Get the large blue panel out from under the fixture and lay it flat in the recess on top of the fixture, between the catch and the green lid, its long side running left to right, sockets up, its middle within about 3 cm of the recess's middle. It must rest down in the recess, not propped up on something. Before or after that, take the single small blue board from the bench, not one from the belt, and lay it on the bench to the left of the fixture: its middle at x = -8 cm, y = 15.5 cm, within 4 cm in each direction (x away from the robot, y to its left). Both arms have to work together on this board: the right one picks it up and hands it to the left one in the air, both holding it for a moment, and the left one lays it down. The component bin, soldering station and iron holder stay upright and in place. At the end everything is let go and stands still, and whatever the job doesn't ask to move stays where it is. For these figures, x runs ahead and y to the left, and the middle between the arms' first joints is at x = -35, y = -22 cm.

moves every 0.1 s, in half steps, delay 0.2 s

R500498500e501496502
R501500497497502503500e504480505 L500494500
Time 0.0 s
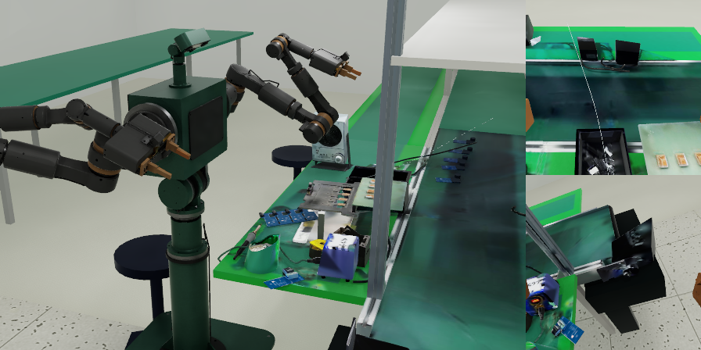C520 R456617572587538469457530415072e318601601 L583600754588537469467499406072e557639763

R505494496494502506500e509460507 L501494502
R507488495493502509500e515442512 L501496502
R513484495491502510500e521428516
R521482499488502513500e530414517
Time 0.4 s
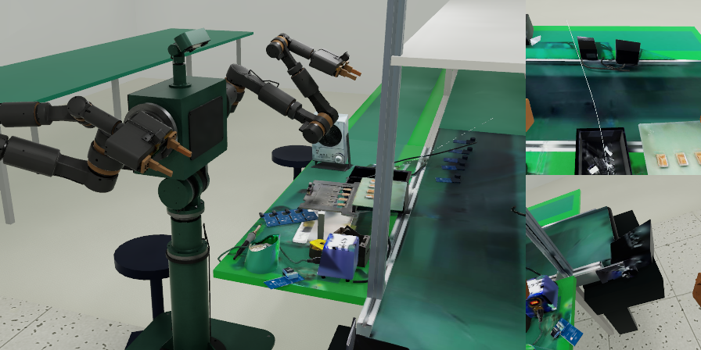C520 R457614572586539467455527415072e320594602 L583600754588537469467499406072e557639763

R529480504486500516500e541402515
R538480512486496516500e552398515
R549484518485492518500e564392513
R561490529484490521500e580388509
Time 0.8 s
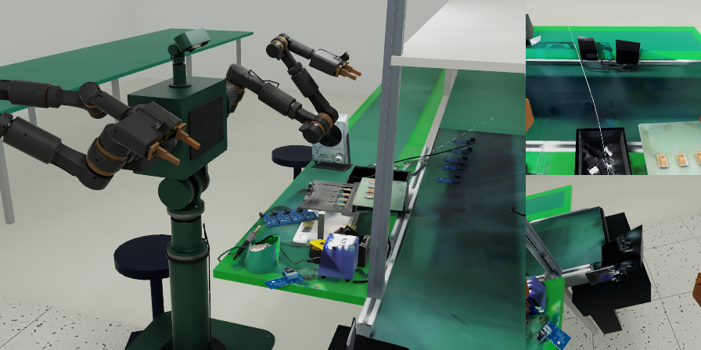C520 R464608572583543464454515413072e329575605 L583600754588537468467499406072e557639763

R573500542487486522500e594388507
R582512556489480523500e608392504
R586524569491476522500e619402500
R590540584494474524500e632410495
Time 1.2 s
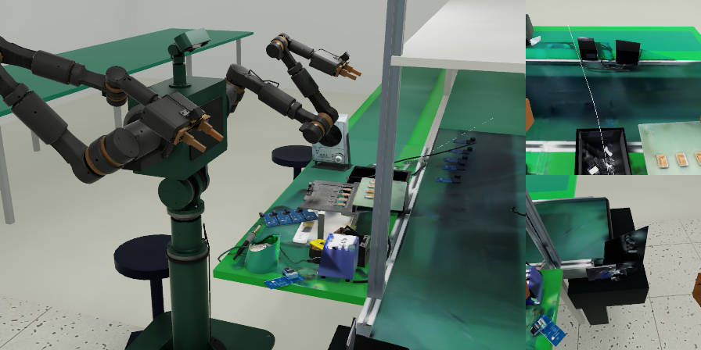C520 R480605581580550468463501407072e348552606 L583599754588537468467499406072e557639763

R588556596496472525500e642422492
R582570609501468527500e647436489
R571578619505466526500e648450487
R556582626509466524500e646466486
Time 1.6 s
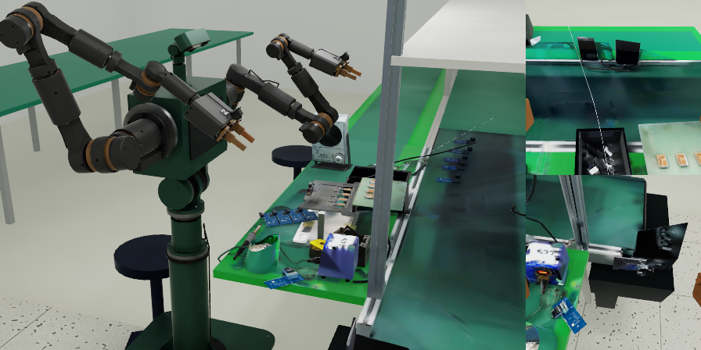C520 R500614602576563484484494401072e376536605 L583599754588537468467499406072e557639763

R542588629511468526500e644480486
R530584630513470525500e639492486
R515578629517472524500e629502485
R503570620518474521500e614510486
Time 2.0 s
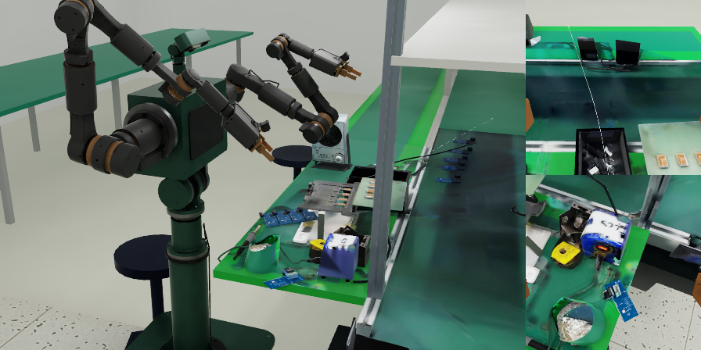C520 R511630630566575508509503400072e405530602 L583599754588537468467499406072e557639763

R496560606516476520500e600516489
R490550591515480518500e586518490
R487538577514486514500e568518493
R487528553508490510500e549514495
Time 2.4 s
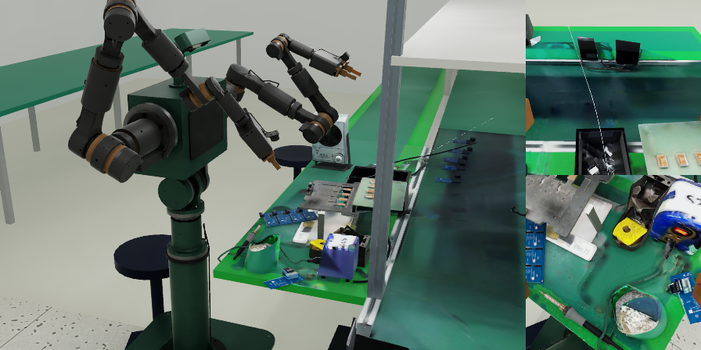C520 R512642653552580529524519405072e426532599 L583599754588537468467499406072e557639763

R488518532504492505500e529508498
R491512512e513504500
R494508502
R494506502
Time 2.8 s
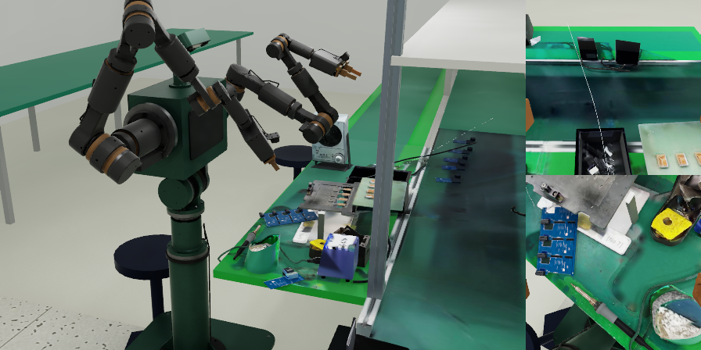C520 R511644661548580536528524407072e434534598 L583599754588537468467499406072e557639763

R494506502
R494506502
R494506502
R496504501
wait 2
R503510501499500503500e520508491
R510534505491500505500e548518498
R516564515486498509500e580532516
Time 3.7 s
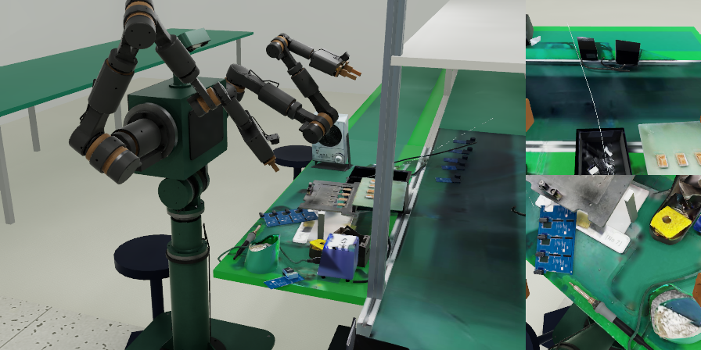C520 R510647661546582534528523407072e438536599 L583599754588537468467499406072e557639763

R519590529484494510500e606550530
R521608546483492511500e622570539
R515616565484490508500e631592544
R508614586489488504500e623608551
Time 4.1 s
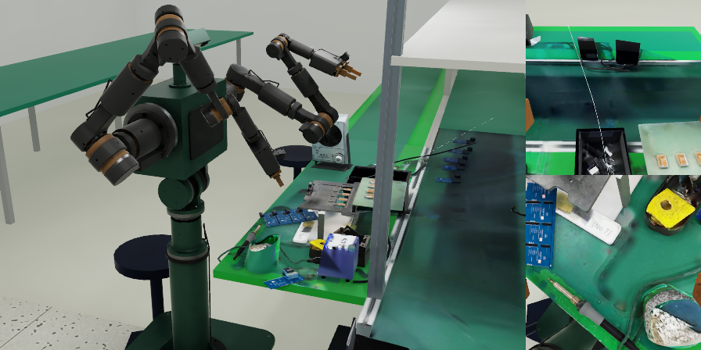C520 R515664666540588525529513405072e457546603 L583599754588537468467499406072e557639763

R497606605494488502500e610616556
R487592617500490500500e591620559
R479572620506494500500e569612556
R476552611508496499500e548598551
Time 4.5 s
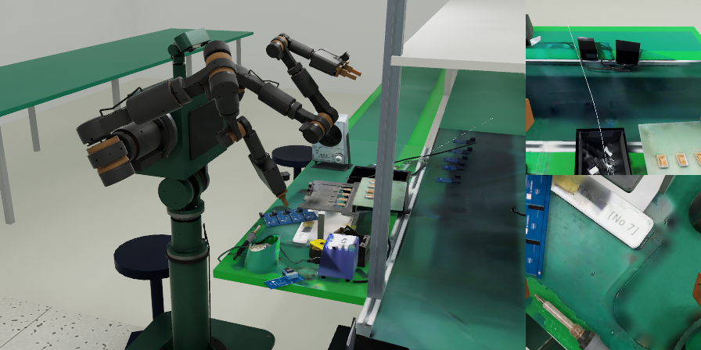C520 R517687687538590522537508407072e480568614 L583599754588537468467499406072e557639763

R478532587508496499500e531574538
R485516552506498500500e514542522
R492506520e505516509
R498502505
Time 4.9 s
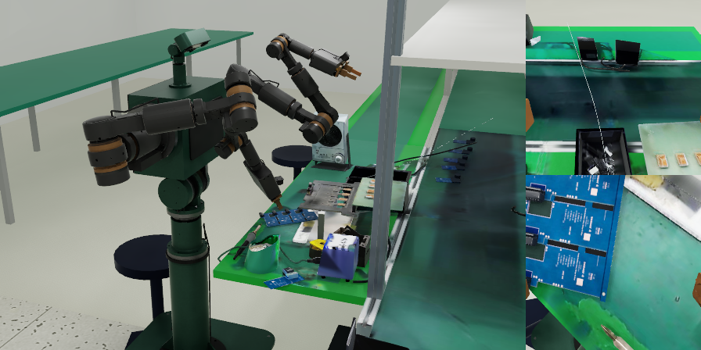C520 R513695705538588528539512409072e489584622 L583599754588537468467499406072e557639763

hold
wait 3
R511508500499498496500e504512501
R535526502495492487500e516542498
R556544503492486477500e525574499
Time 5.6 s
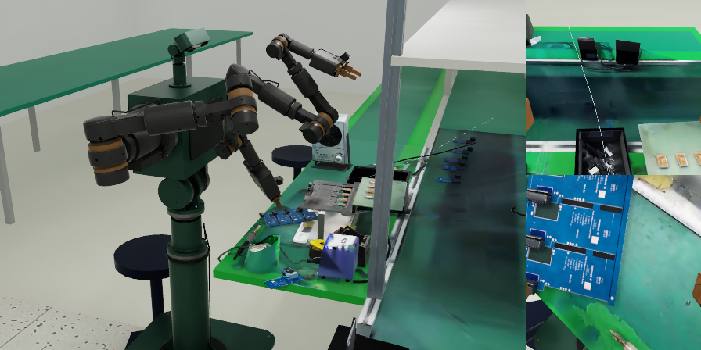C520 R514695706539587528539512409072e490589622 L583599754588537468467499406072e557639763

R561554505490484472500e525590499
R551550505491486476500e518584502
R527534505495492485500e510556503
R509514501498498494500e503524503
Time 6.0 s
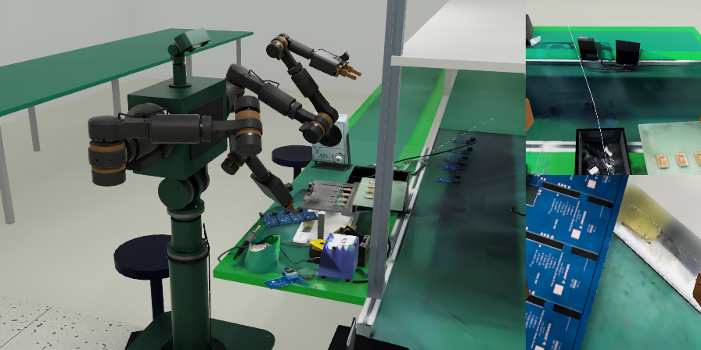C520 R527704707553580528550497414072e494601622 L583599754588537468467499406072e557639763

R498504501
hold
hold
hold
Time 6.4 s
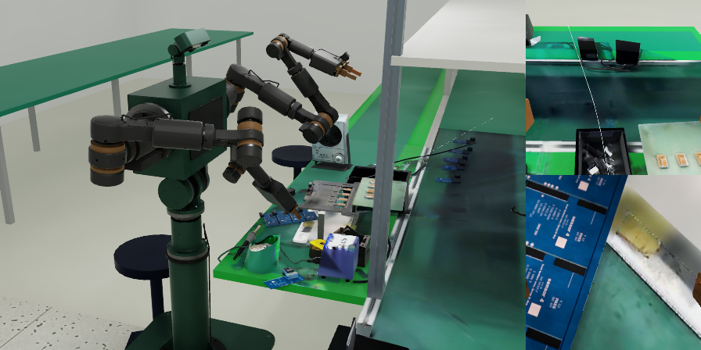C520 R528706707555579527551495414072e495607623 L583599754588537468467499406072e557639763

R503502501498500501460
R503504501498500501460
R503504501500500500460
R502506499500500500460
R502506499500500500466
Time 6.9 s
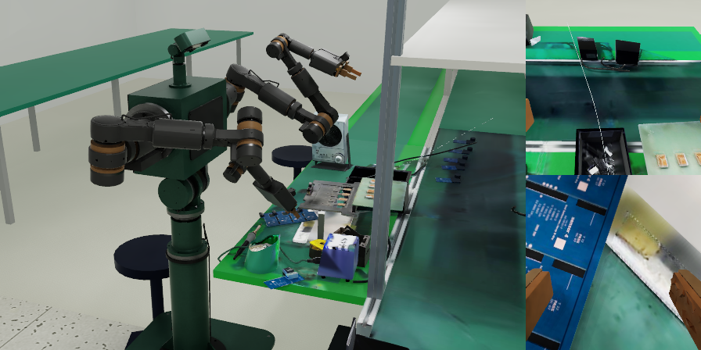C520 R528707707555579527551494414039e495607623 L583599754588537468467499406072e557639763

R503504501500500500478
R503504501500500500489
R503504501
R503506501
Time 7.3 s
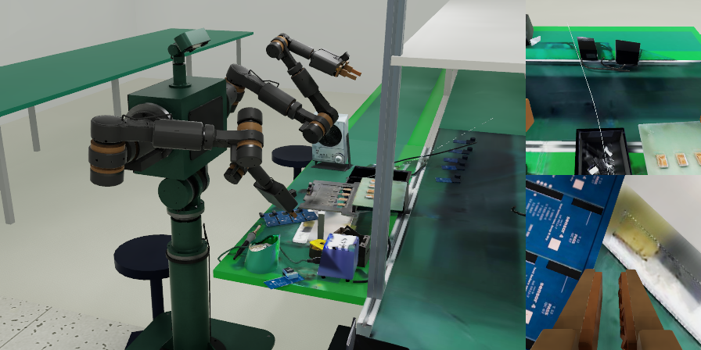C520 R529708707554579527551494414004e495608623 L583599754588537468467499406072e557639763

R502506499
R502504499
R503504501
R503506501
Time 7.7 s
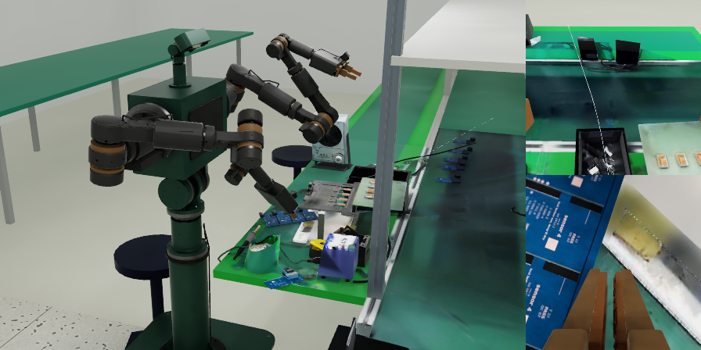C520 R529709707554579527551494414002e495608623 L583599754588537468467499406072e557639763

R501506502
R503504501
R502504499
R502506499
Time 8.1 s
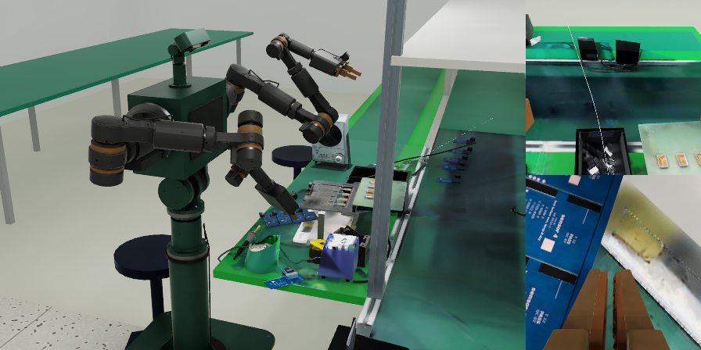C520 R530710707554580527551494414002e495609624 L583599754588537468467499406072e557639763

R503506501
R503504501
R501504502
R503504501
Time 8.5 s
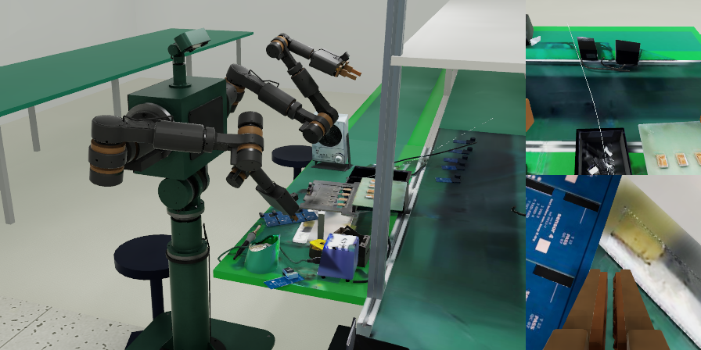C520 R530711707554580527551494414002e495610624 L583599754588537468467499406072e557639763

R502506499
R502506499
R503504501
R503504501
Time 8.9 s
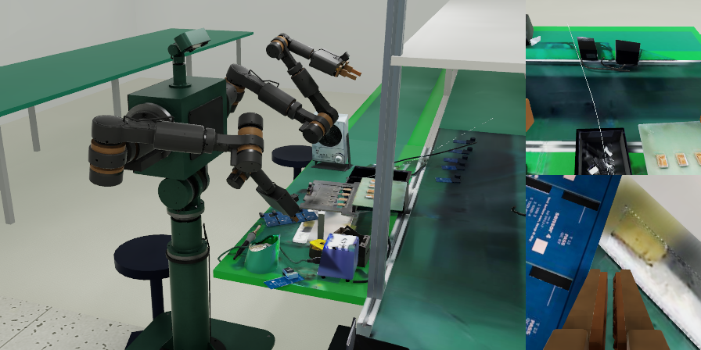C520 R531712707554580527551494414002e495611624 L583599754588537468467499406072e557639763

R503506501
R501506502
R500504500
R502504499
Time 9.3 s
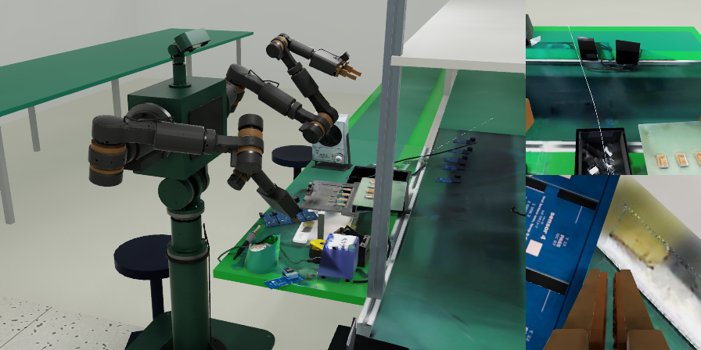C520 R531713708554580527551494414002e495612624 L583599754588537468467499406072e557639763

R503504501
R503506501
R500506500
R500506500
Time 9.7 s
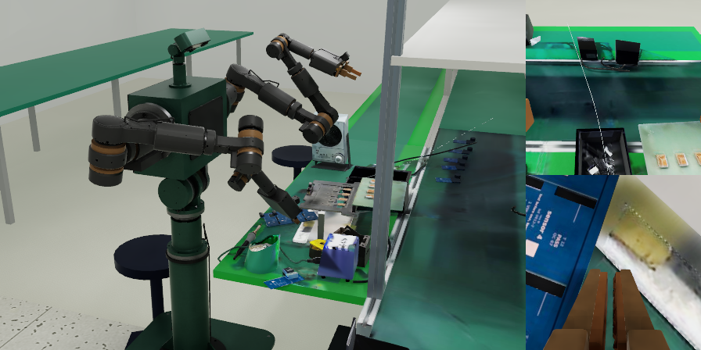C520 R532714708554580527551494414002e495613624 L583599754588537468467499406072e557639763

hold
R500502500
R500504500
R500506500
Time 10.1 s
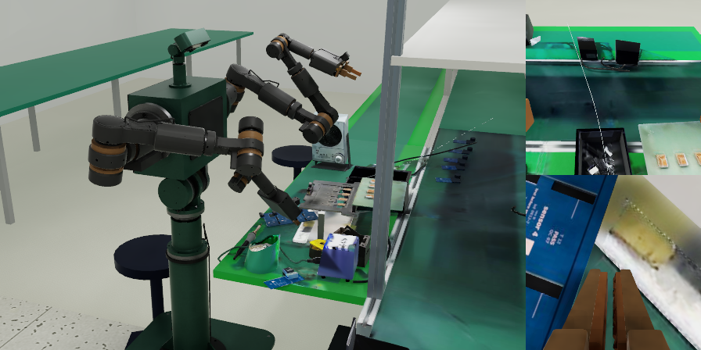C520 R532715708554580527551494414002e495614624 L583599754588537468467499406072e557639763

R500504500
R500500500
hold
hold
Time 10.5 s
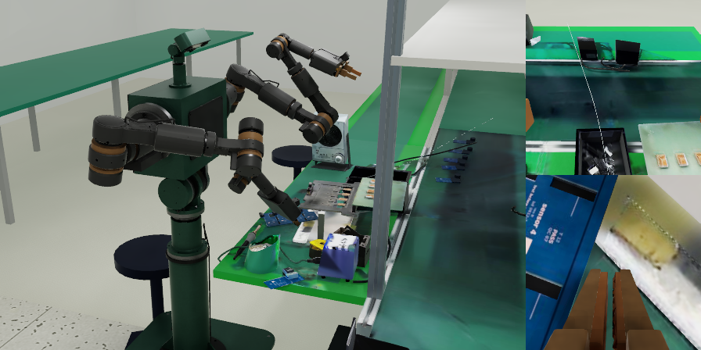C520 R532716708555579527551494414002e495614625 L583599754588537468467499406072e557639763

hold
R498500511
R497498520
R494498519
R495498517
R498500518
R498500518
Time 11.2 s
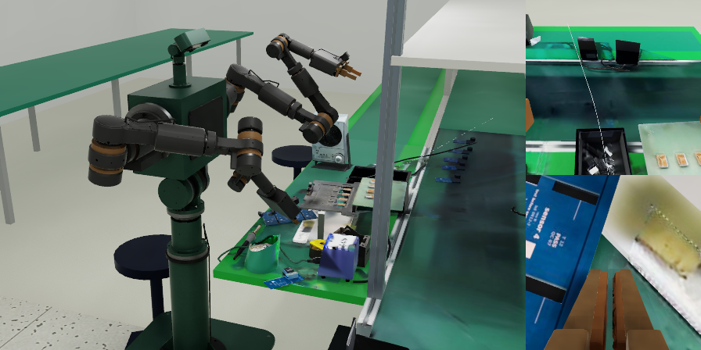C520 R531716712554579527551494414002e495615628 L583599754588537468467499406072e557639763

R497500514
R496500512
R498500511
R498500511
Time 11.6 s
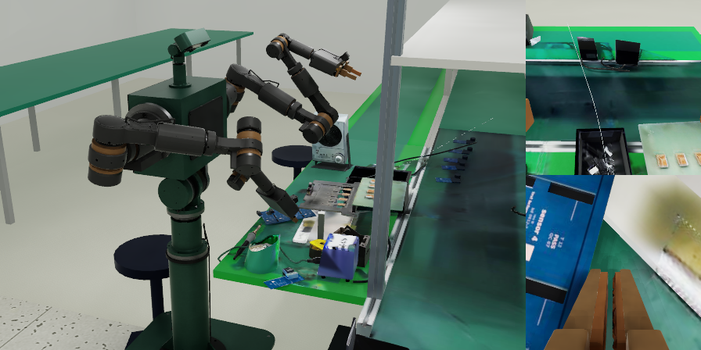C520 R530716715554579527551494414002e494615631 L583599754588537468467499406072e557639763

R497500510
R499498509
R499498509
R498500507
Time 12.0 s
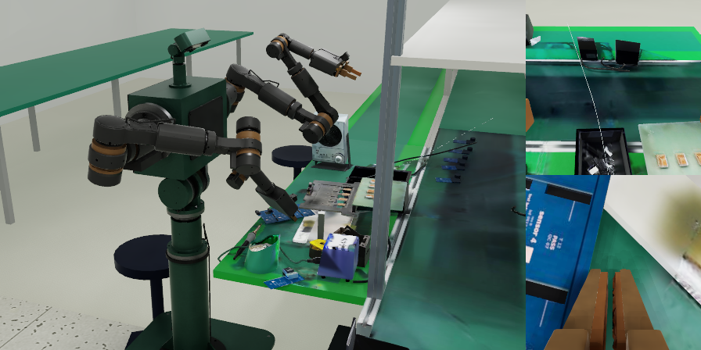C520 R530716717554579527551494414002e493616632 L583599754588537468467499406072e557639763

R499500504
R499500504
R499500504
R498500505
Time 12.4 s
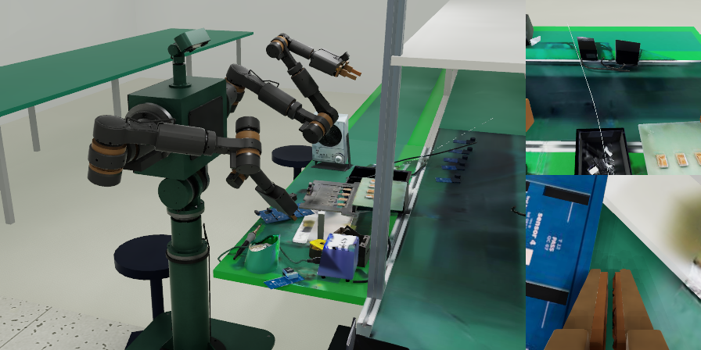C520 R530715718554579527551494414002e493616634 L583599754588537468467499406072e557639763

R498500507
R500500506
R499500504
R498500505
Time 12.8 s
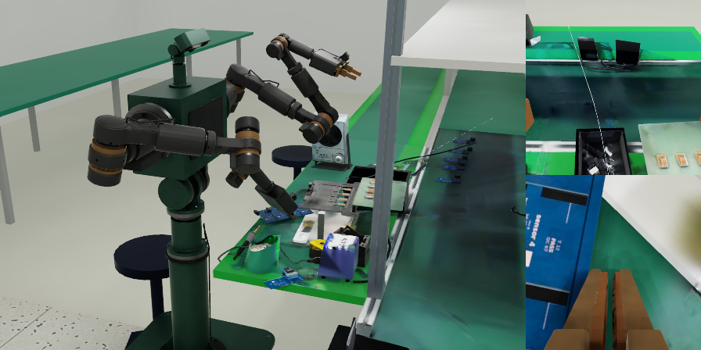C520 R530715719554579527551494414002e493616635 L583599754588537468467499406072e557639763

R498500505
R499500504
R500500506
R499500504
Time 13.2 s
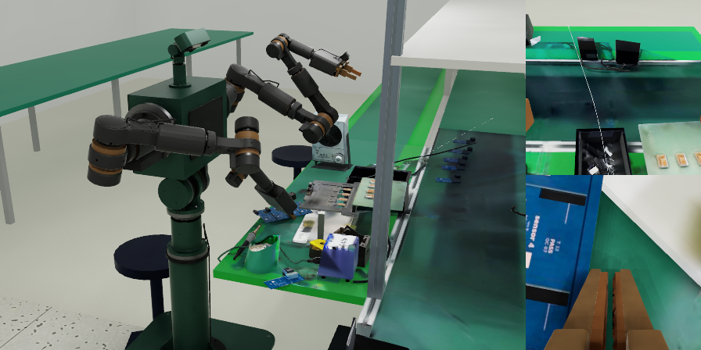C520 R529715720554579527551494414002e493616635 L583599754588537468467499406072e557639763

hold
hold
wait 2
R500484500500500500519
R500470500500500500519
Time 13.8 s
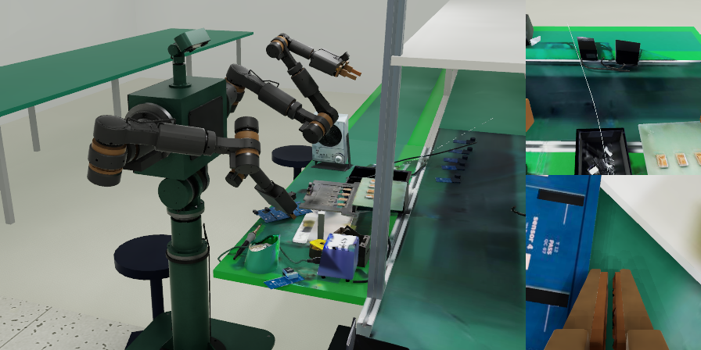C520 R529716721554579527551494414002e492616636 L583599754588537468467499406072e557639763

R495470498500500500528
R490472495500500500518
R490474495500500500525
R489474493500500500517
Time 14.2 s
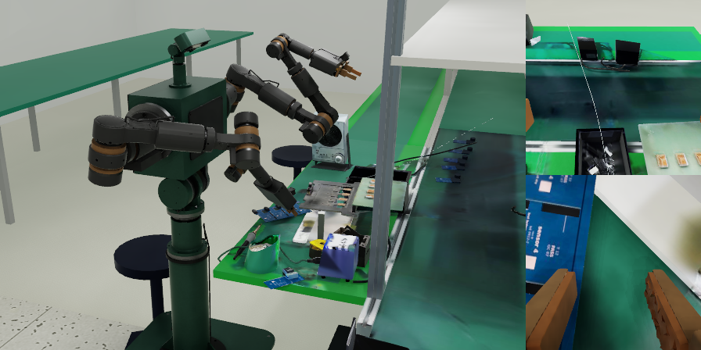C520 R528710720554579527552493415038e492612635 L583599754588537468467499406072e557639763

R489474493500500500525
R489476493500500500517
R492486496500500500508
R497496499
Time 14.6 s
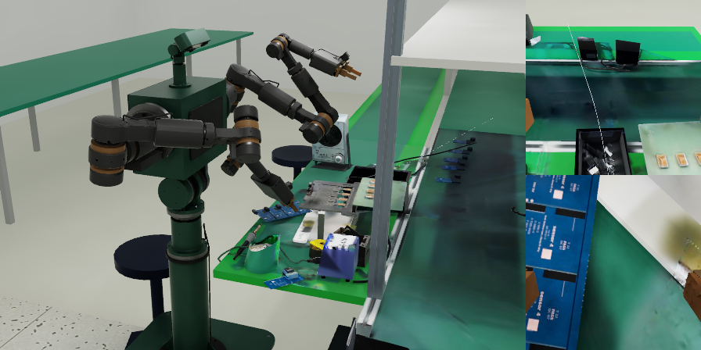C520 R525705719554580527552493415072e492608634 L583599754588537468467499406072e557639763

hold
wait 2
R499498492503502503500e502492489
R497488469510504516500e508470457
R493464445518506527500e507442419
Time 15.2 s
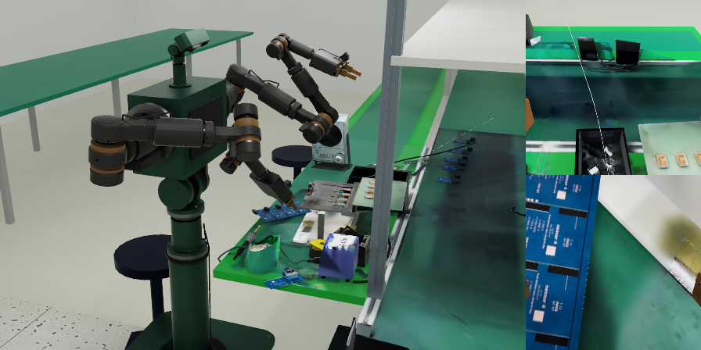C520 R525704718554580527551495414072e493604629 L583599754588537468467499406072e557639763

R486430437527510533500e499416392
R477392442533512533500e483398381
R467362455538512529500e465392379
R459352468539508524500e451398388
